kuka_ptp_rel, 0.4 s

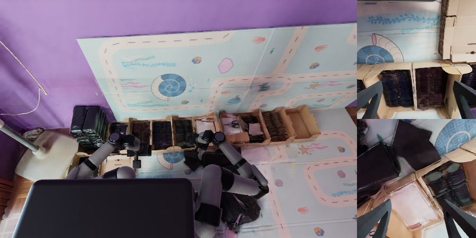R joints -6 60 -16 -133 -40 -28 -87, 378 -166 231, 9 6 -99, 45 89 10, 65. L joints -4 73 -7 -142 -24 -50 -92, 309 177 278, 1 0 -100, 0 100 0, 89. Camera -112 -42 1355, 52 0 -85, -2 -100 -1

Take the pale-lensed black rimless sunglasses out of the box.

R: PTP_REL {A1 -1.31, A2 -9.45, A3 -4.75, A4 7.20, A5 -9.16, A6 13.14, A7 1.95}
R: GRIP(45.5)
